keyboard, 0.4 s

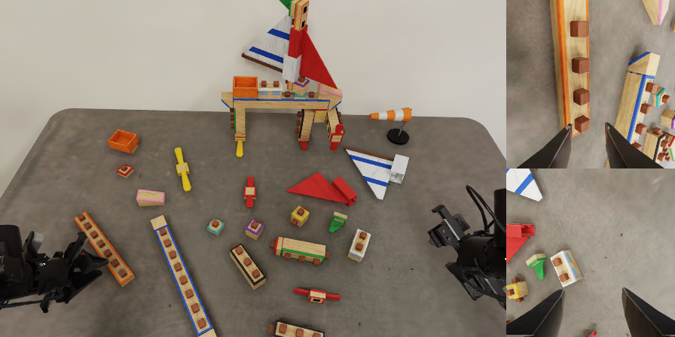R 335 534 262, -1 87 48, 52 42 -75, 44. L -302 655 286, 48 74 47, 53 -67 52, 26. Camera 716, 1 76 65, 100 -1 0

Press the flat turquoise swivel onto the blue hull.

L> d1 r7 w3 k1 x1
